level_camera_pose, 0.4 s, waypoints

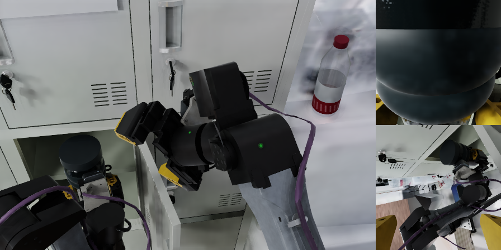R -48 522 413, -70 61 37, 62 78 -10, 92. L -197 821 548, -38 7 92, 92 -2 39, 73. Camera 1112, 3 74 67, 100 -3 0
R488631353430561537562578490092 L451705387462507592592498539073

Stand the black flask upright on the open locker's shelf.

R488631353430561537562578490093 L446702412467500594594500533032
